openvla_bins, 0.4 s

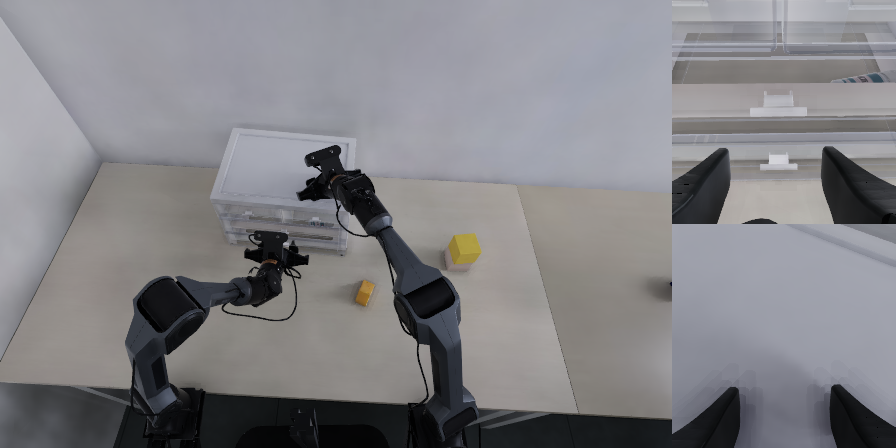R -40 -107 982, -36 -20 91, 89 -37 27, 50. L -147 55 1057, 6 -40 92, 99 10 -2, 51. Camera 1016, 3 -53 -84

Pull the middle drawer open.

128 127 128 129 128 128 130 131 115 128 127 128 128 135
